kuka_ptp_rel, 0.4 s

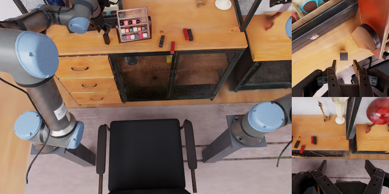R joints -71 -54 -112 -76 82 15, 375 -529 421, 48 1 -87, 2 -100 0, 87. L joints -101 -105 -109 -47 88 12, 538 220 115, 15 -7 -99, -41 -91 0, 41. Camera -280 -5 1078, 40 1 -91, -3 -100 -2

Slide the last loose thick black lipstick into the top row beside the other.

L: PTP_REL {A1 -0.20, A2 -2.57, A3 -0.32, A4 2.93, A5 0.03, A6 -0.21}
L: GRIP(40.0)
